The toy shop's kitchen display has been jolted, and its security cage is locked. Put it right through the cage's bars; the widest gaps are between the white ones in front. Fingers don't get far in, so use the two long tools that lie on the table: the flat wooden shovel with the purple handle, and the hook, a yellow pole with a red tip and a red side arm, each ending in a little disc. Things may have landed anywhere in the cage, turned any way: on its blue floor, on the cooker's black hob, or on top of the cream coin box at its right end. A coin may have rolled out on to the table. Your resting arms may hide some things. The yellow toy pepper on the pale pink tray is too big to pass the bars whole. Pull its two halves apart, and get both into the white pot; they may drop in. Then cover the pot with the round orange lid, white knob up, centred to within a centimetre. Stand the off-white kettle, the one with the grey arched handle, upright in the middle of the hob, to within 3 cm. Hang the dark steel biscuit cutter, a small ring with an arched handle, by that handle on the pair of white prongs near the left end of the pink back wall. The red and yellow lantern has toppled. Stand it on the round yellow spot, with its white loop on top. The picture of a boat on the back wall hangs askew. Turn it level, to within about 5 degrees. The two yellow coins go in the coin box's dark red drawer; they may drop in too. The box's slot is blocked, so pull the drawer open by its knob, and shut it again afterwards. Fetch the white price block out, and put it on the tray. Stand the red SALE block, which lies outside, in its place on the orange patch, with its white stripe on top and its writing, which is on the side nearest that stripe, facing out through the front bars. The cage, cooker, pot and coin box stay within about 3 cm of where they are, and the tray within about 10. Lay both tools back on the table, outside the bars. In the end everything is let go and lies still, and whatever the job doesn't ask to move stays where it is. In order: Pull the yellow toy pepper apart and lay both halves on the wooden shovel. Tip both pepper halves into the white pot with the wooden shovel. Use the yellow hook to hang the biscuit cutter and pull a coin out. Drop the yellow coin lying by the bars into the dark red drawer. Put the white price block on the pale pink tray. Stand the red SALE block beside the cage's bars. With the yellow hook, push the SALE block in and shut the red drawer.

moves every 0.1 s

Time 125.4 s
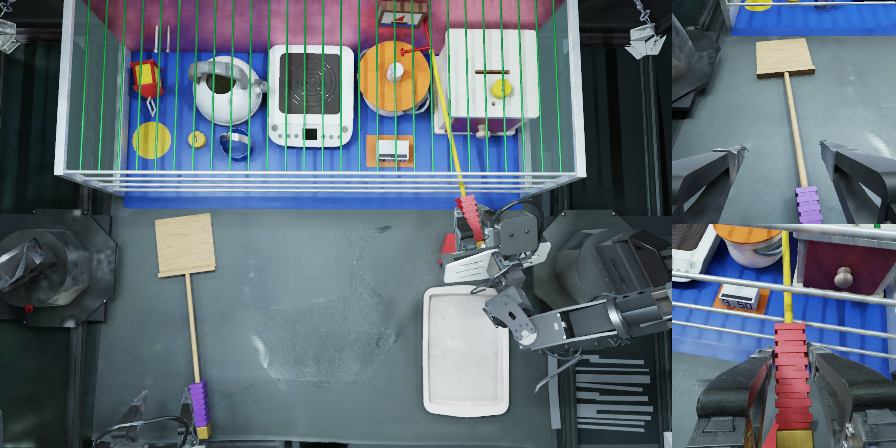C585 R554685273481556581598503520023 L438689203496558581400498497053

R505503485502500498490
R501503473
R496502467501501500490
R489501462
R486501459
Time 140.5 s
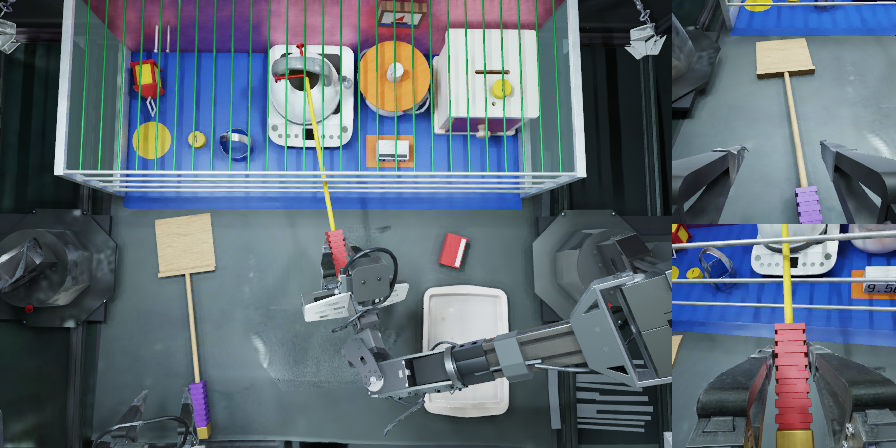C585 R503685260474551582596519519023 L438689203496558581400498497053

R503495504494502498490
R504499505496502498490
R505503505498502497490
R504504505499502498490
R504504504499502498490
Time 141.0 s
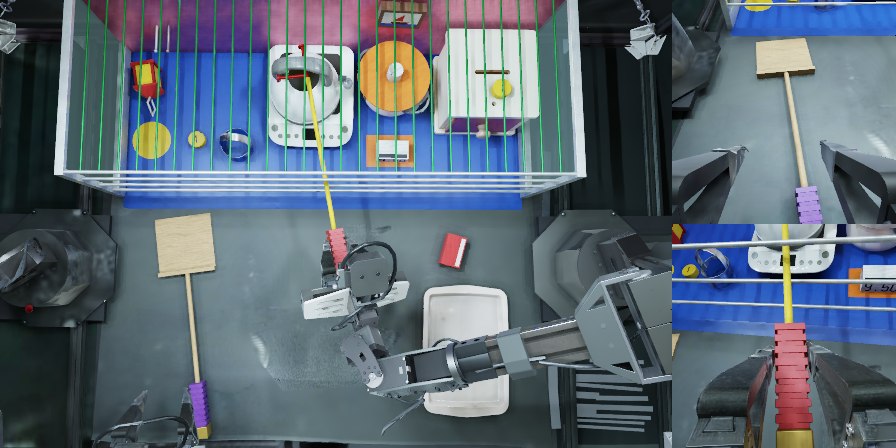C585 R503685261475553581597517518023 L438689203496558581400498497053

R503503504
R504504504
R504504504
R504504504
R504503504
R503503504
R504504504
R504503504
R504504504
R504504504
R504503504
R504504504
R504504504
R504503504
R503503504
R502502503
R502502501
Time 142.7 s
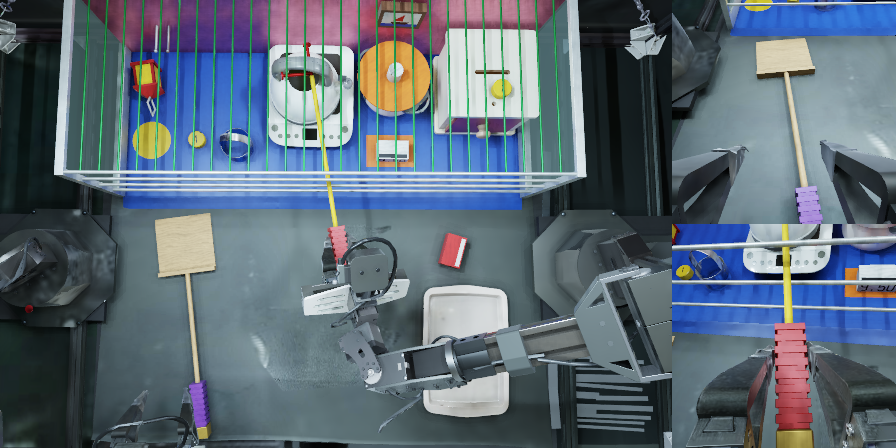C585 R503685262477554581597517516023 L438689203496558581400498497053

R501502500
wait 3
R501502500
hold
R504503487500499498490
R507506473501498496490
R508507462501498495490
R507506456501496495490
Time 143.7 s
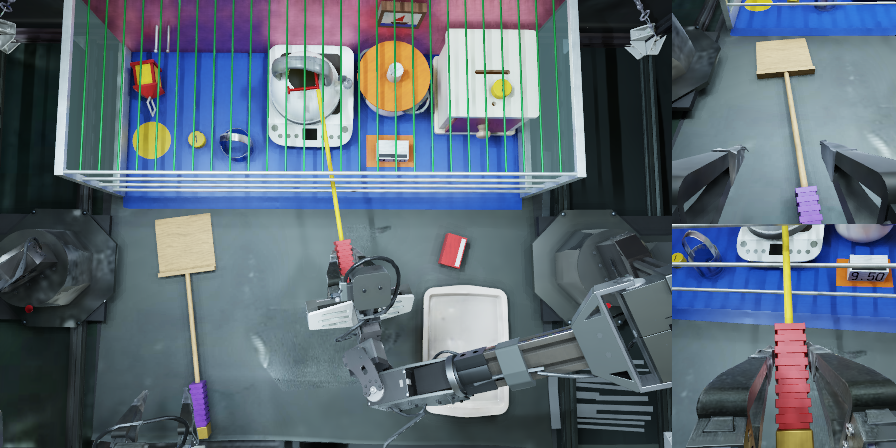C585 R506686255480555581598512516023 L438689203496558581400498497053

R507503456501496496490
R507502457500496496490
R506500456500495496490
R505499454499494497490
R503499455499494498490
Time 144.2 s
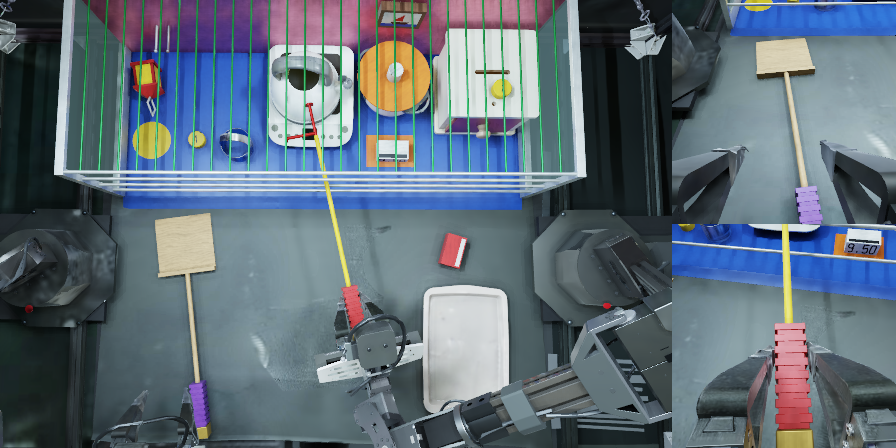C585 R509686237478556580597507522023 L438689203496558581400498497053

R503498455499494498490
R503498455498494498490
R503497457498494498490
R503496457499493498490
R503496455499493498490
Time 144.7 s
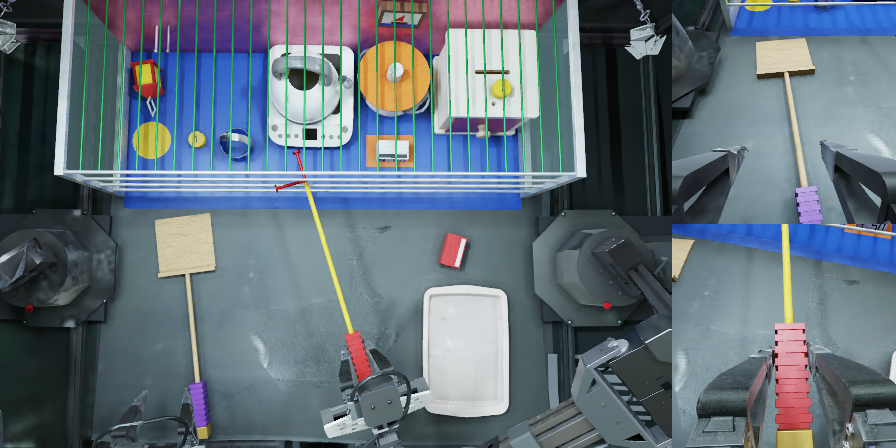C585 R510685220473558577595504530023 L438689203496558581400498497053

R503496457498494498490
R502497456497492497490
R501497457497491497490
R500498466498493498490
R493498486496492499490
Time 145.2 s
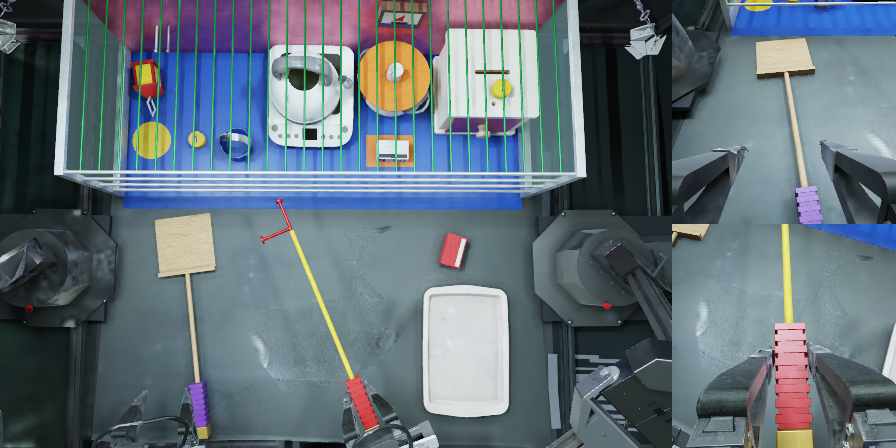C585 R511684204468562572592501540023 L438689203496558581400498497053

R487499503494492499490
R484497510493493499490
R485494513494495500490
R488494510495495501490
R491497507496495501490
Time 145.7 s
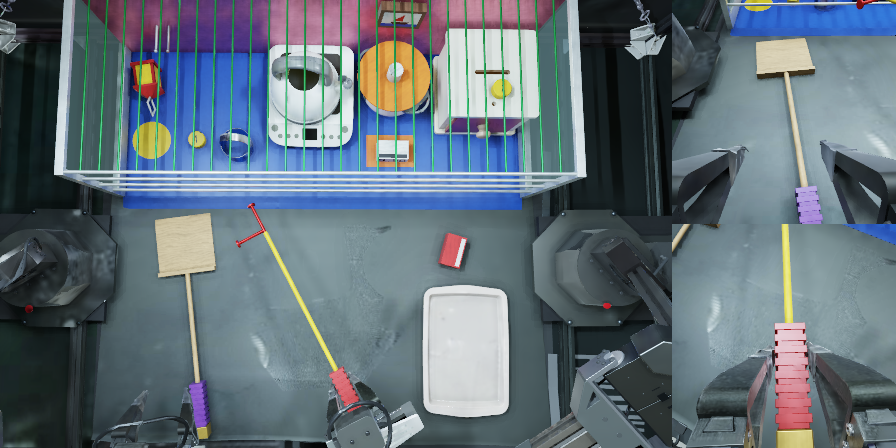C585 R505685208464568564588501548023 L438689203496558581400498497053

R493496504496495501490
R494496504497496500490
R493495505497497500490
R493495505497497501490
R495495503498498501490
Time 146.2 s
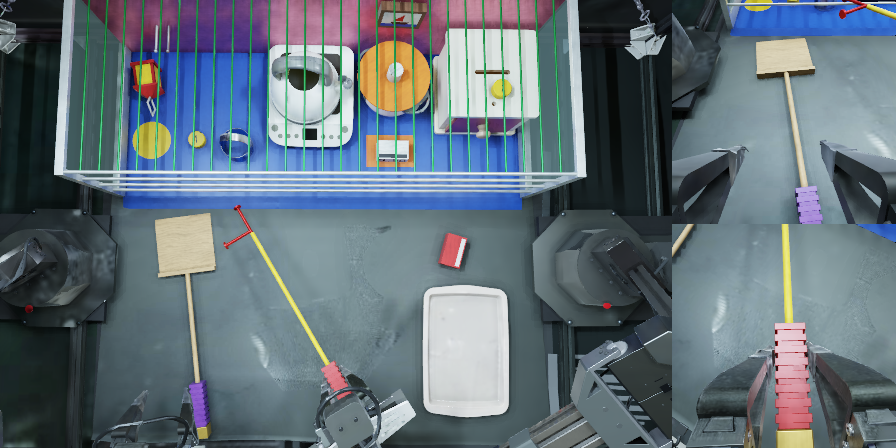C585 R502686210462570561585501552023 L438689203496558581400498497053

R497496500
R499496499
R499496498
R499495499
R499495498
R499495499
R500495498
R499495499
R499495499
R499495498
R499495498
R499495498
R499495499
R499495499
R500495499
R500495499
R500495499
R500495499
R500495499
R500495499
R489498510498499503490
R479501521498499504490
R475501527498499504490
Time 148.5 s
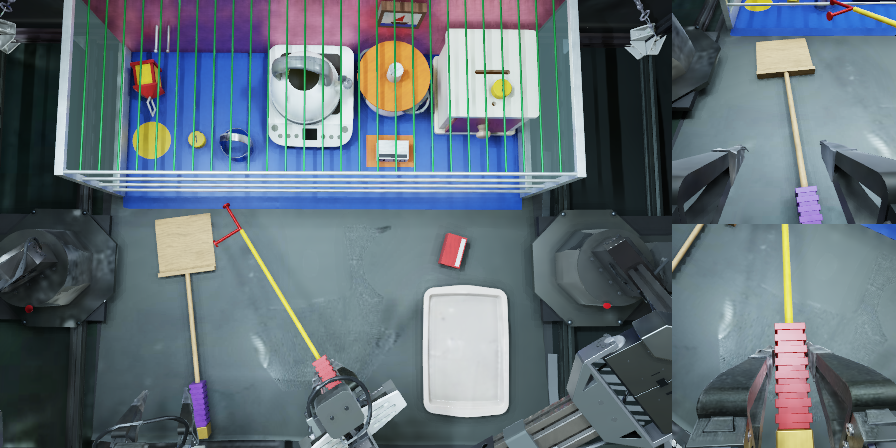C585 R497687213460570559584504554023 L438689203496558581400498497053

R473501532498499504490
R472503530498499505490
R473503527499498505490
R472502528499498504490
R471503528498498503490
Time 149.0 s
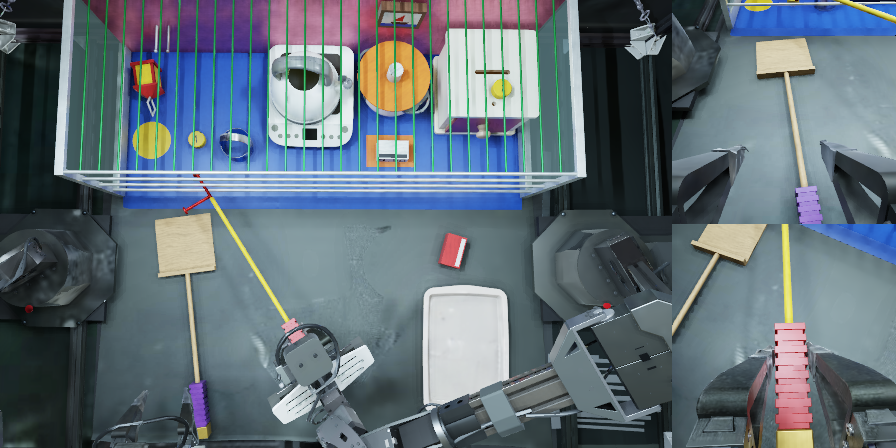C585 R486688226455569556584510554023 L438689203496558581400498497053

R472503525497498503490
R471500526496499502490
R470497526494499501490
R476497520494499501490
R477497521494499501490
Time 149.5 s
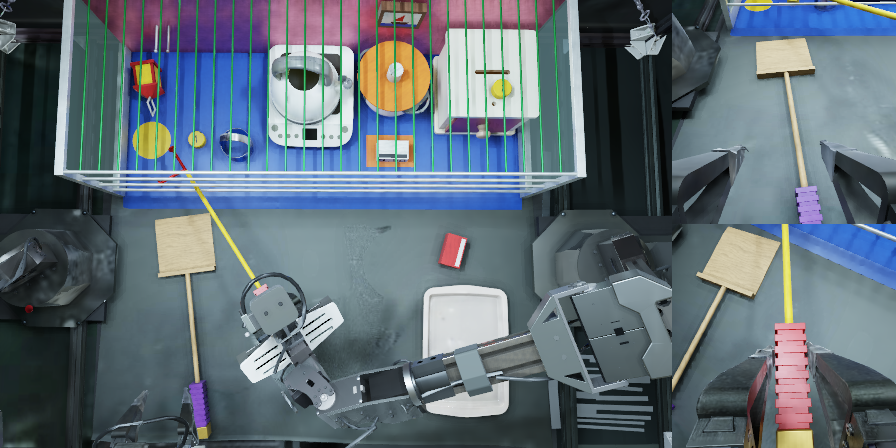C585 R475688239454572552583514554023 L438689203496558581400498497053

R474496522493499500490
R477496518493499500490
R476495523493500500490
R475495522493499500490
R477495519494499501490
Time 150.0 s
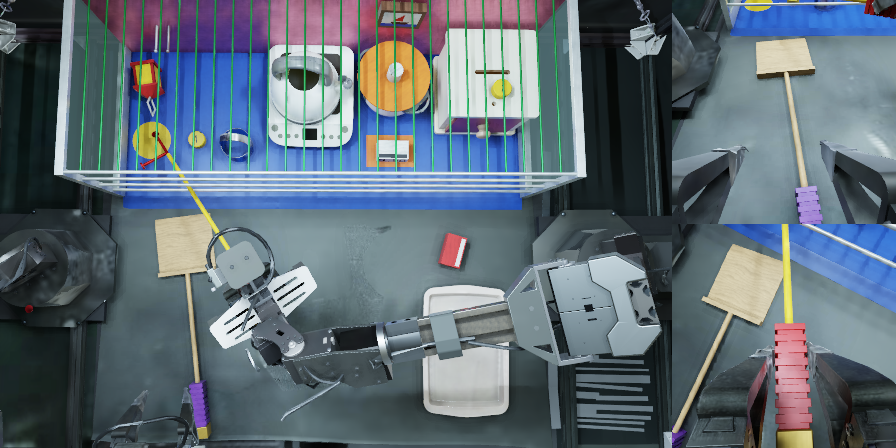C585 R466686249456578545583517554023 L438689203496558581400498497053

R481498516496500502490
R483500512497499502490
R486502508
R488502505
R490502504
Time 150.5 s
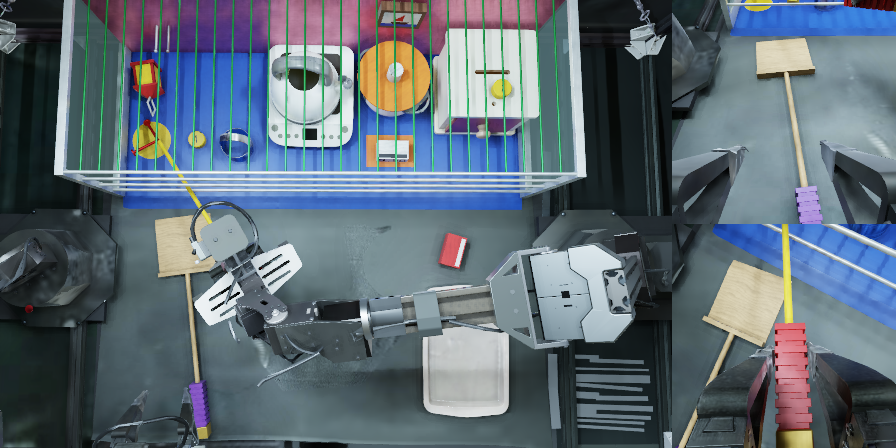C585 R461688255456579542583518553023 L438689203496558581400498497053

R491502505
R491501505500500503490
R491501504
R491501504
R493498503
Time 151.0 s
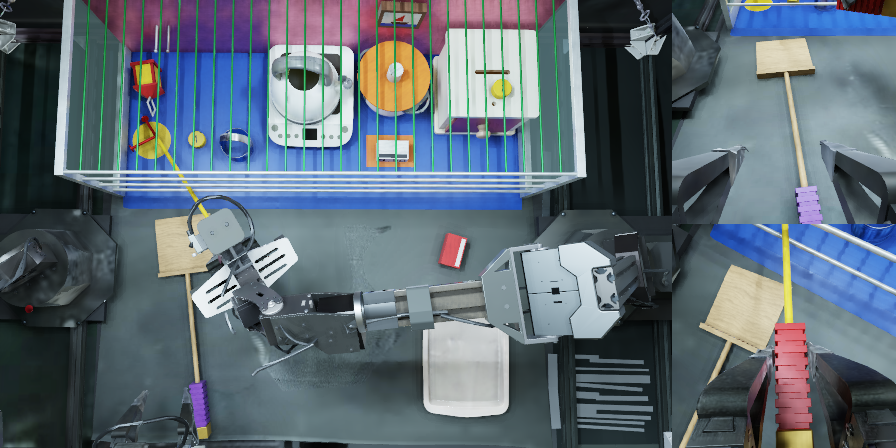C585 R460690257455579543583518553023 L438689203496558581400498497053

R495498502
R496497500
R496497499
R497498499
R497497499
R497498498
R497498498
R497498498
R497498498
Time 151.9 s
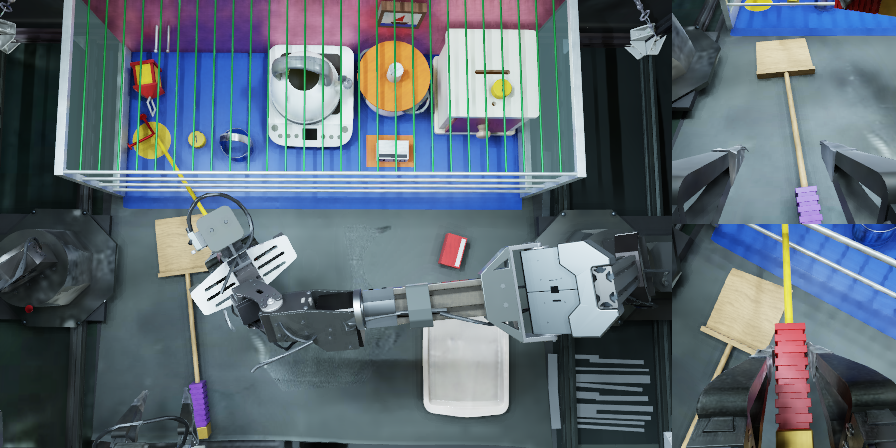C585 R459690258455578543582519553023 L438689203496558581400498497053

R497498499
R498498499
R498498500
hold
R499498499
R499498499
R499498500
hold
hold
R499498499
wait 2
R499498499
hold
R499498500
hold
R502497503501500500490
R505495505502500501490
R508496505
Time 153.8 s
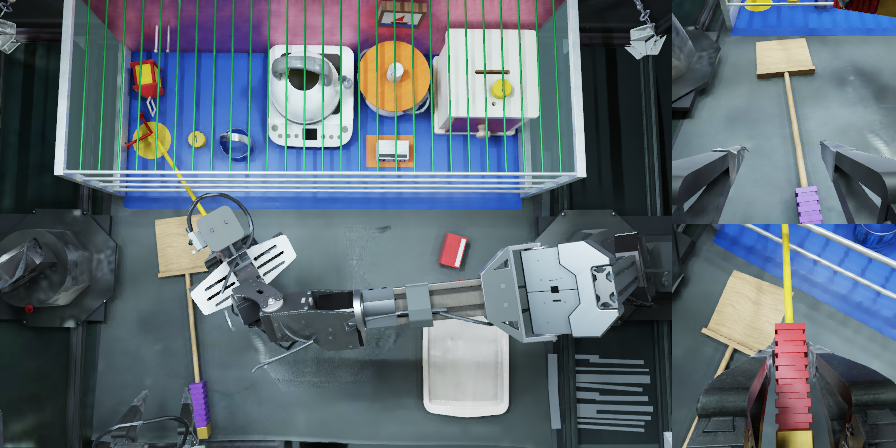C585 R459690258454577543582519554023 L438689203496558581400498497053

R510495505
R511493505501500502490
R511493506
R512494506
R512493505
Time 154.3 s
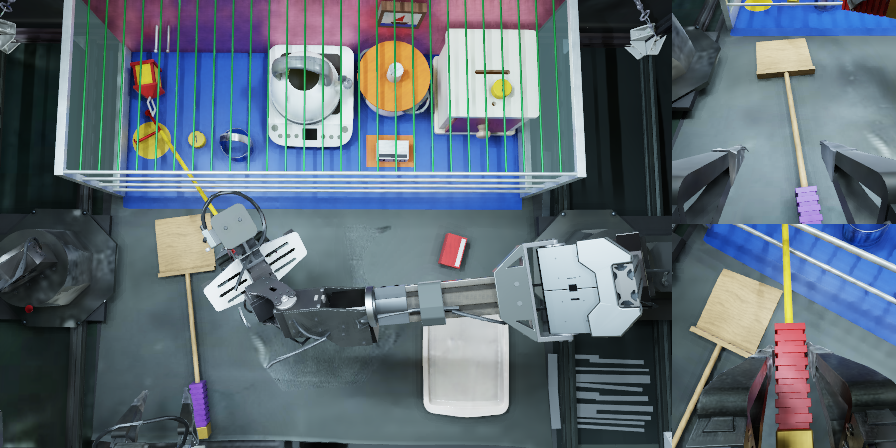C585 R463691259453577544582519554023 L438689203496558581400498497053

R512494505501500501490
R512493506
R509497505501500500490
R506502504
R501499496
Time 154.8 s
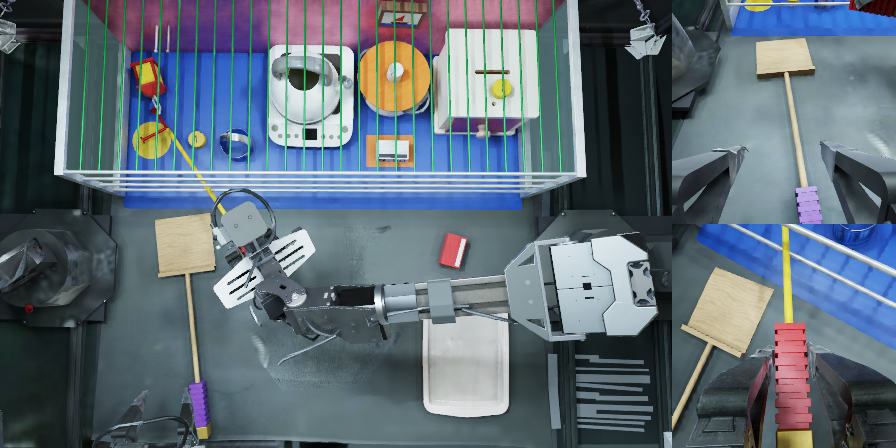C585 R466692260453576545582519554023 L438689203496558581400498497053

R497496488
R503494481504500503490
R511498475507499505490
R513506476509500502490
R511506483510502499490
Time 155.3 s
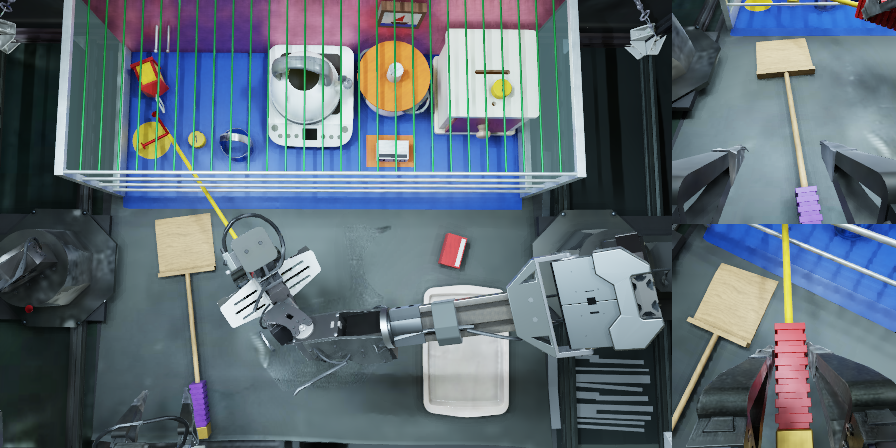C585 R467692254451571551583519553023 L438689203496558581400498497053

R508504498510507495490
R505507507509510492490
R500505515506509492490
R496504519503508492490
R493504521501506493490
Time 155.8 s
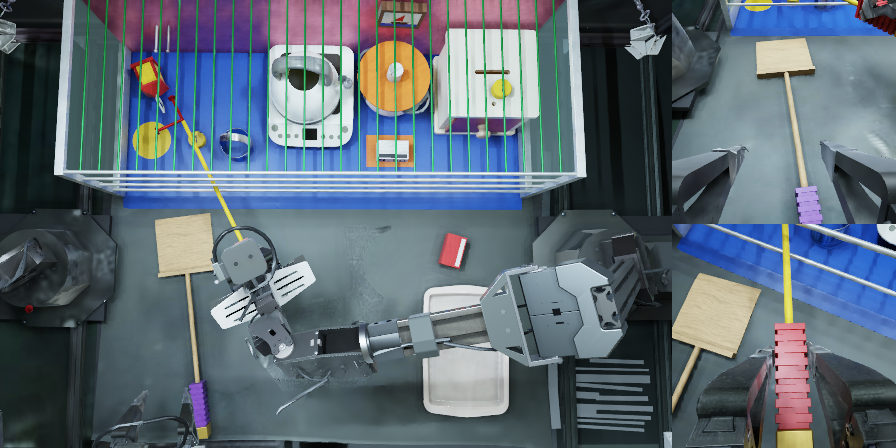C585 R467693257463570562589507545023 L438689203496558581400498497053

R491503525500506493490
R492504523499505493490
R493503519499504494490
R494503514499503496490
R497502508500502497490
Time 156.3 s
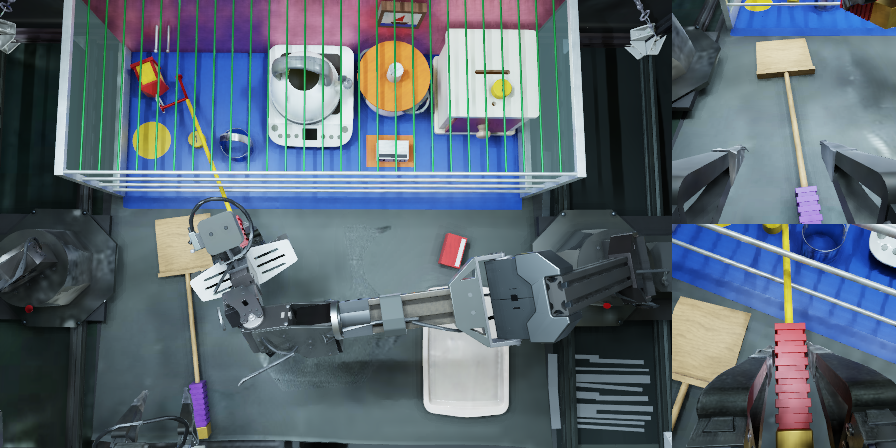C585 R463694266472573563592501539023 L438689203496558581400498497053

R498503507500502497490
R498502507500501497490
R498502508500501497490
R498502510500502497490
R497501509500502497490
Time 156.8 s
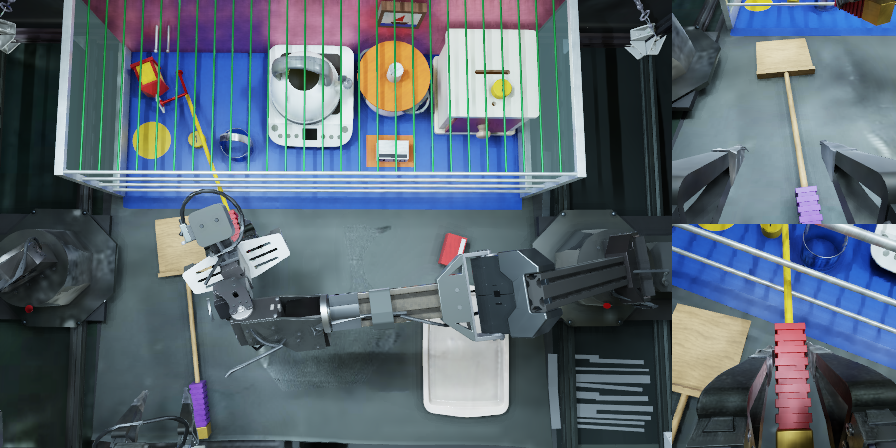C585 R461694268476574563593498538023 L438689203496558581400498497053

R499501508
R501501505
R502501504
R502501502
R502501502
R502500502
R502501502
R502501502
R501500502
R502500502
R502501502
R501500502
R502501502
R502501502
R502501502
R502501502
R502501502
hold
R502500502
R501500502
hold
R501501501
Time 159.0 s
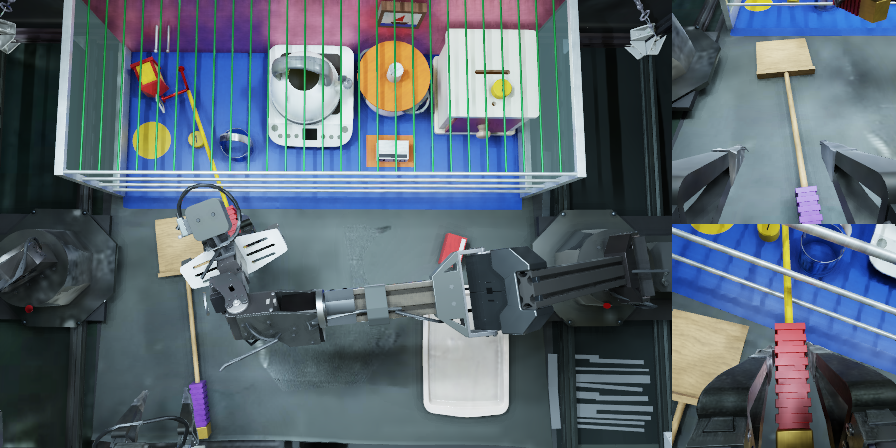C585 R461695269477574563593497537023 L438689203496558581400498497053

R500502501499500499490
R499502500
R498502500498500500490
R500501500
hold
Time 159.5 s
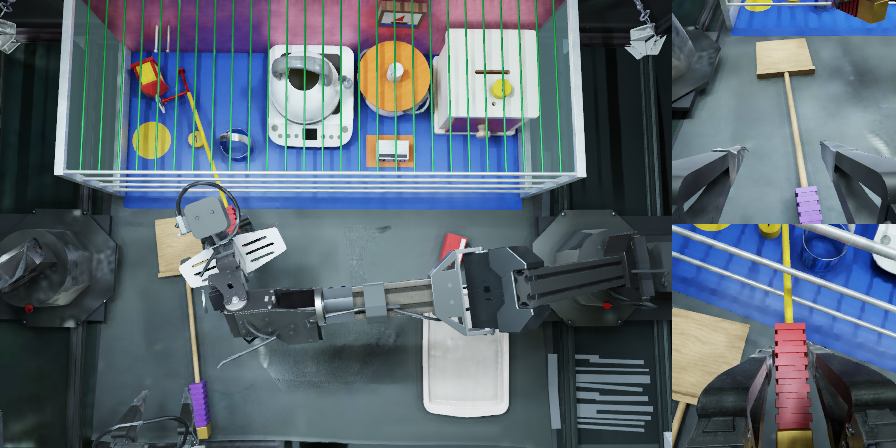C585 R460695269477575562593498537023 L438689203496558581400498497053

hold
hold
R502500501
hold
R501498501
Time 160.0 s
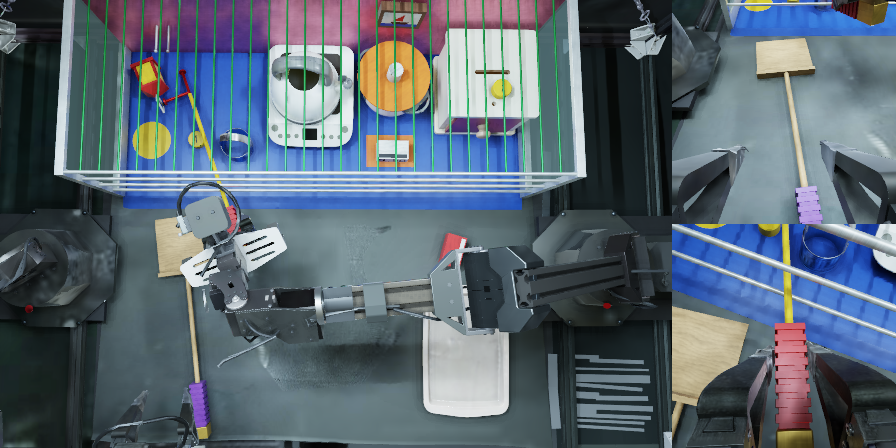C585 R461696270477575562593497537023 L438689203496558581400498497053

R500497500
R500496500
R500496500
R500496500
R500496500
R500496500
R500496500
R500496500
R500496500
R500496500
R500496500
R500497500
R500496500
R500496500
R500496500
R500497500
R500497500
R500497500
R500497500
R500497500
R500498500
R500497500
R500498500
R500497500
R500497500
R500498500
hold
R500497500
hold
R500498500
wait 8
R499501500
R498501499500499500490
R496500499500498501490
R495500498
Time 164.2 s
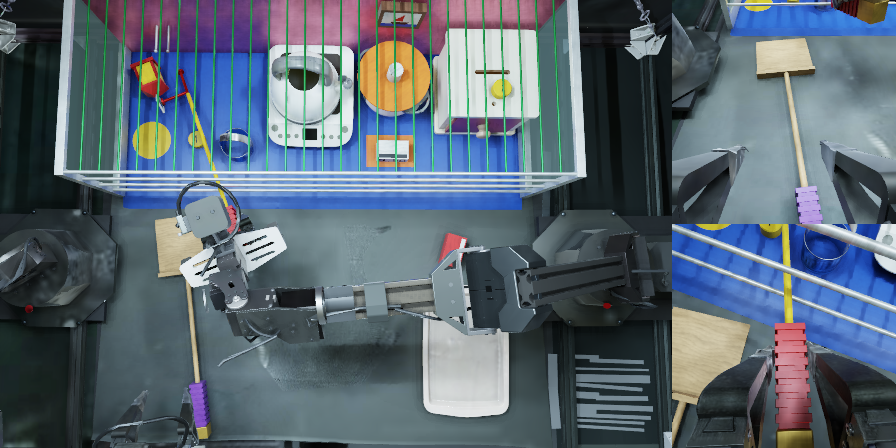C585 R460696269476575561592498538023 L438689203496558581400498497053

R495500498500497501490
R496501498
R496501498500497501490
R496500498
R497500498
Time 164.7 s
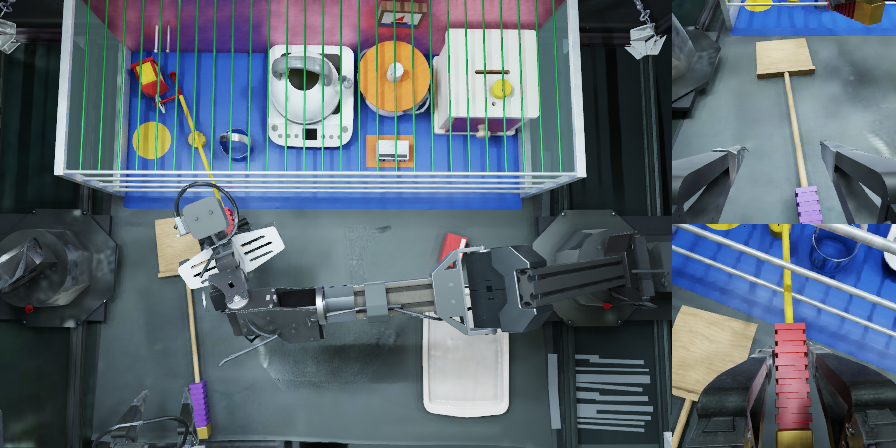C585 R459696269474575561592500540023 L438689203496558581400498497053

R498500499
R498499499
R498499499
hold
R498500499
R498499499
hold
R499502499
hold
R499502499
R499502499
R499502499
R499502499
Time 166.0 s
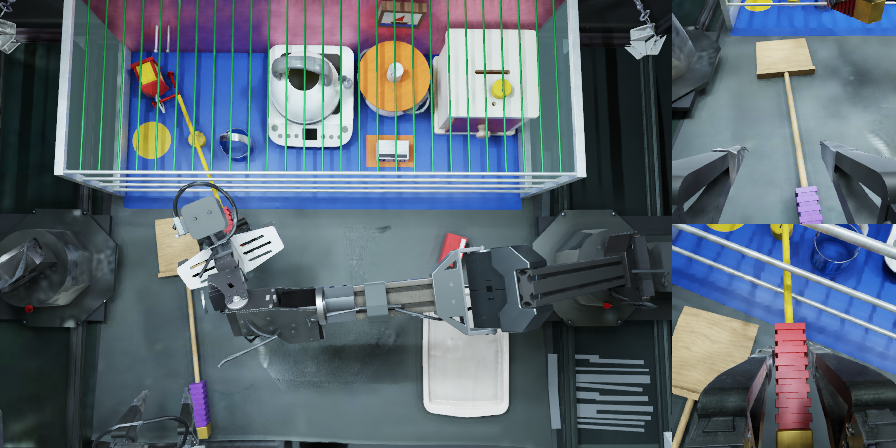C585 R458695269473575560591500541023 L438689203496558581400498497053

hold
R500502500
R500502499
R500503500
R501504500
R501502497502499501490
R501501494504499502490
R501500494505499503490
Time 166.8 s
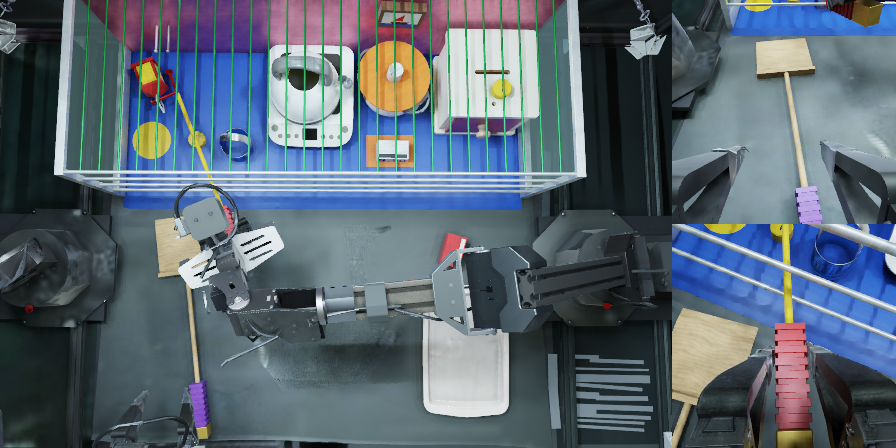C585 R458696269472573563591500541023 L438689203496558581400498497053

R501498492506499503490
R501497493506499504490
R502497493506499504490
R502496495507500505490
R502496495507500505490
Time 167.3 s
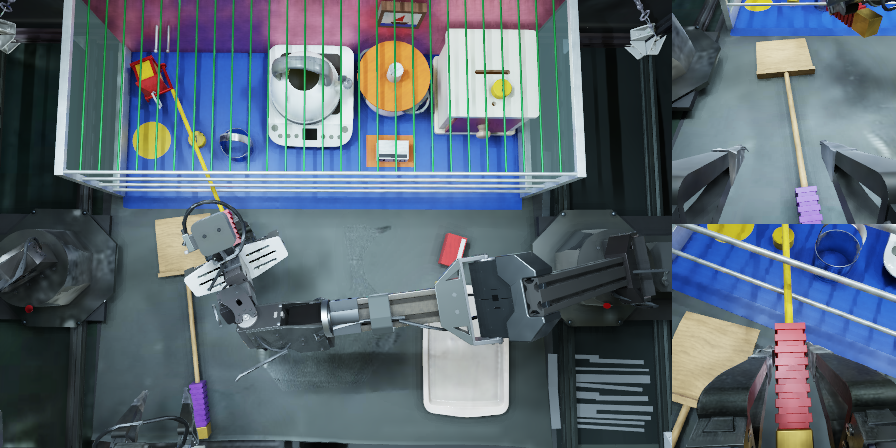C585 R458697268468565569591501541023 L438689203496558581400498497053

R502497495507499505490
R502497495507499505490
R502497494507499506490
R503497494507499505490
R503499493507498504490
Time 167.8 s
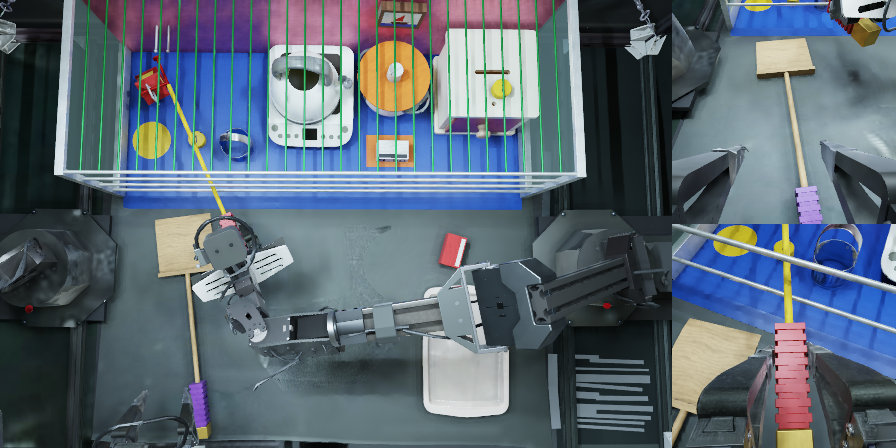C585 R459698268464556574591504541023 L438689203496558581400498497053

R503500492507498504490
R503504491506498503490
R503508490507498502490
R502508487506498501490
R500508483505497500490
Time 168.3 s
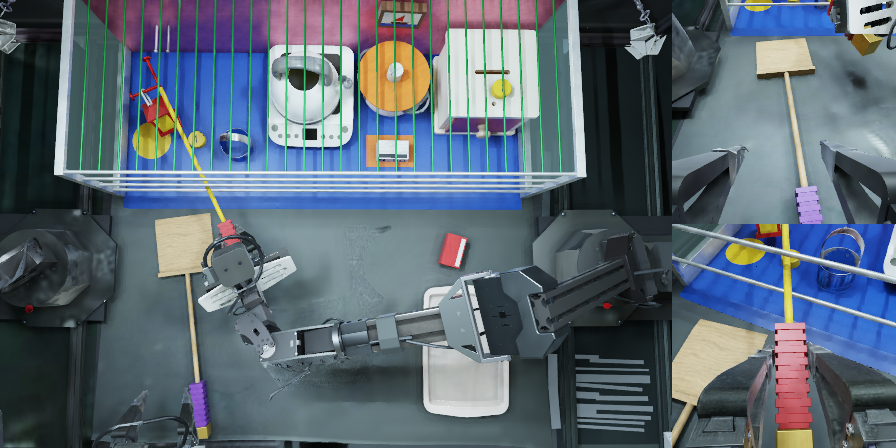C585 R459698264459547578590506544023 L438689203496558581400498497053

R501512483504497499490
R501515484504497498490
R501515484504498498490
R501515484504498498490
R500512483503498499490
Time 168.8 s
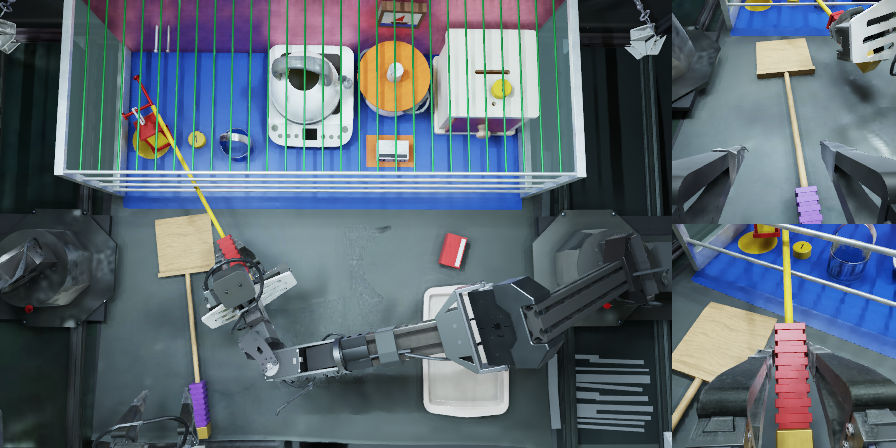C585 R458700259457544578588503547023 L438689203496558581400498497053

R500512484503498499490
R500504488501498500490
R499498491498499500490
R501500496499500499490
R501502500
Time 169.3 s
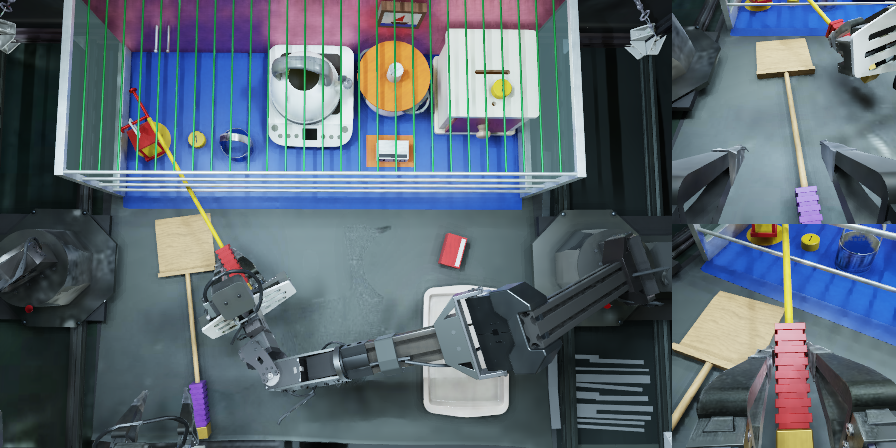C585 R457701255455545577587502549023 L438689203496558581400498497053

R502503502
R502504502
R502503501
R502503501
R503504502
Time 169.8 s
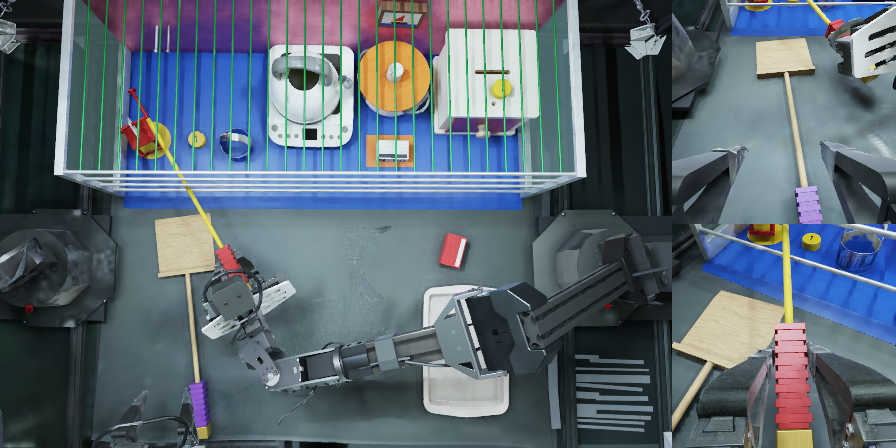C585 R457701255455545577587503549023 L438689203496558581400498497053

R503502502
R503503502
R503503501
R503503501
R503503501
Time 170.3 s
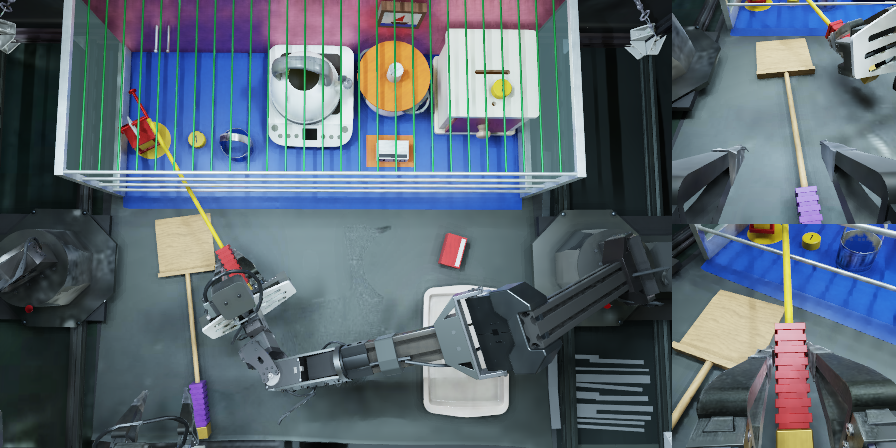C585 R457702255455545577587502549023 L438689203496558581400498497053

R502502501
R502501500
R502502501
R502501501
R502502501
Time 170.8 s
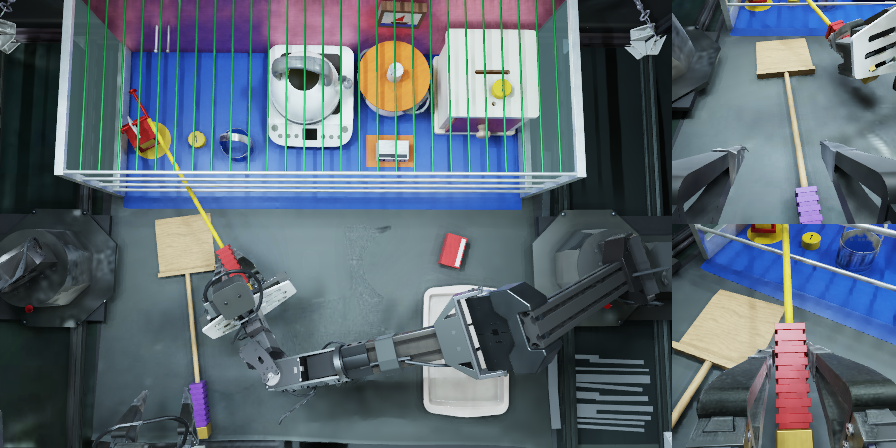C585 R458702255455545577587502549023 L438689203496558581400498497053

R502501501
R502501501
R502501501
R502501502
R502501501
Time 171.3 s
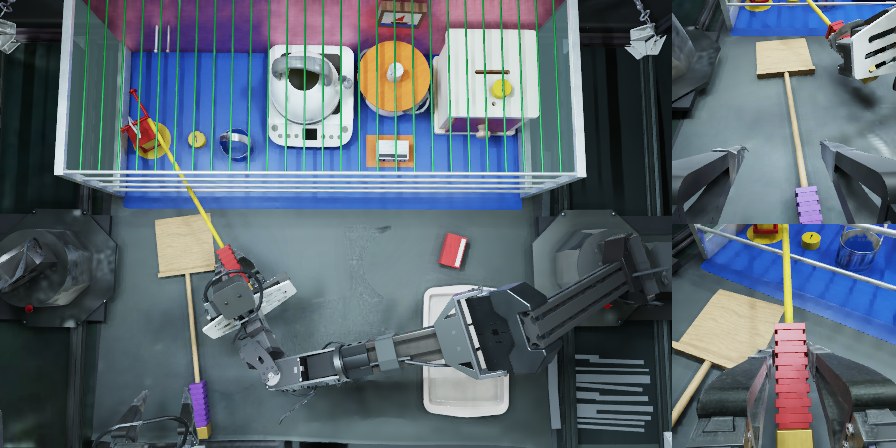C585 R458702255455545577587502549023 L438689203496558581400498497053

R502501501
R502501501
R501501502
R501501502
hold
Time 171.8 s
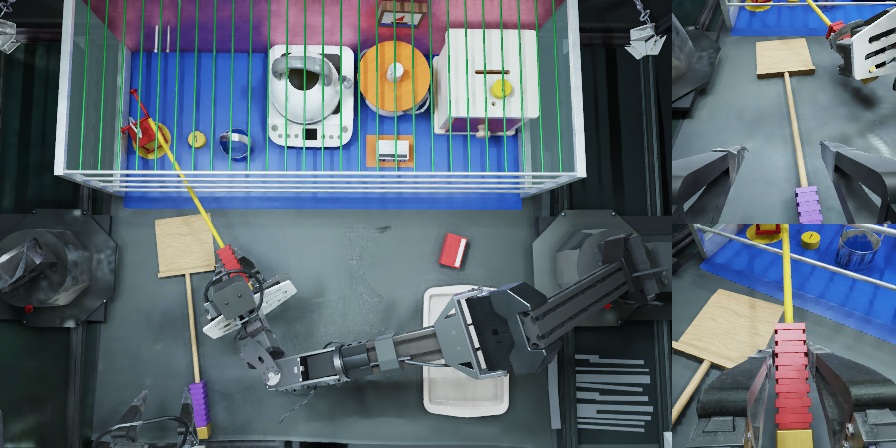C585 R458702255455545577587502549023 L438689203496558581400498497053

R501501501
hold
hold
hold
hold
